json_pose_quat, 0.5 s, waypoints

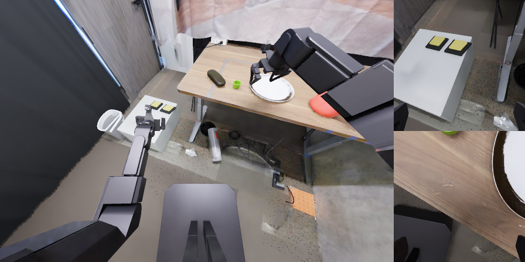R 673 -272 146, 20 4 -98, 23 -97 0, 99. L 601 279 -52, 83 11 -54, 2 -99 -16, 99. Base. Camera 218 23 471, 50 0 -87, 0 -100 0
{"right": {"position": [0.673, -0.272, 0.146], "rotation": [0.011, -0.988, -0.114, -0.100], "gripper": 0.099}, "left": {"position": [0.601, 0.279, -0.052], "rotation": [0.078, -0.877, 0.029, -0.473], "gripper": 0.099}, "base": [0.000, 0.000, 0.000]}

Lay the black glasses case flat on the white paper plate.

{"right": {"rotation": [0.012, -0.988, -0.114, -0.101]}, "base": [0.024, 0.002, 0.043]}
